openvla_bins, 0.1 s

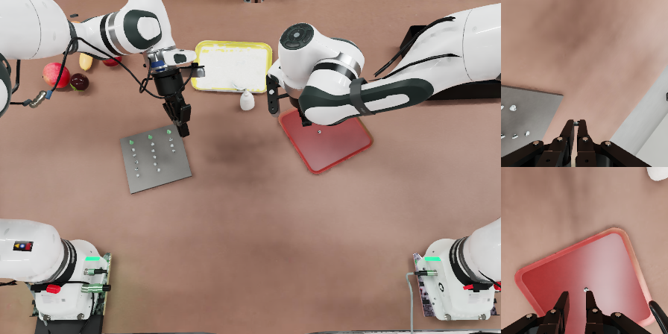R 161 -144 1031, 18 33 92, -7 -93 35, 22. L -191 -101 1006, 20 89 40, 62 20 -76, 8. Camera 1045, -1 -35 -94

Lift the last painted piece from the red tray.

138 131 138 129 150 118 63 120 136 137 139 110 142 0
